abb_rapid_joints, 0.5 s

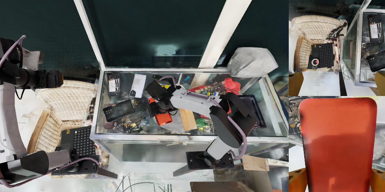R joints 43 97 58 -40 5 26, 245 -97 37, 19 7 -98, 29 -96 -1, 75. L joints 13 76 97 -83 7 11, 271 354 307, 47 0 -88, 2 -100 1, 94. Camera -96 -16 865, 46 0 -89, -3 -100 -1
T_ROB_R: MoveAbsJ [43.1,96.9,57.6,-40.1,5.2,26.3], vmax, fine, tool0;
T_ROB_R: g_MoveTo 74.8;
T_ROB_L: MoveAbsJ [13.1,76.0,96.8,-83.4,6.7,10.6], vmax, fine, tool0;
T_ROB_L: g_MoveTo 94.0;

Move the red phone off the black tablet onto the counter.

T_ROB_R: MoveAbsJ [44.2,99.1,54.8,-34.5,6.9,27.6], vmax, fine, tool0;
T_ROB_R: g_MoveTo 64.8;
